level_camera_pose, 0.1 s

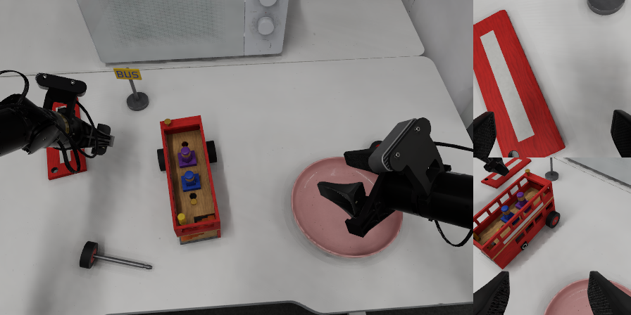R 145 465 267, -64 56 53, 66 6 75, 61. L -306 605 435, -10 85 52, 97 19 -12, 89. Camera 693, 0 85 53, 100 0 0
R536616317436556553566506575061 L424651359490585552597519488089

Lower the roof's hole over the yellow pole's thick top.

R536616317436556553566506575060 L416654364485590540599514505090
